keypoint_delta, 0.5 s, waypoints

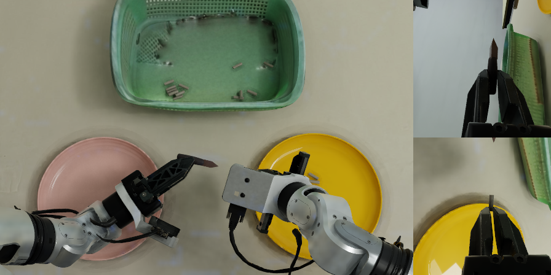R 78 836 202, -35 79 50, 27 -42 86, 4. L -28 820 217, 82 -9 56, 4 99 10, 11. Camera 927, 0 95 30, 100 0 0

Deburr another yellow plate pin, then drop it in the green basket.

R464488493495483525490482516 L500500500500490499501511501
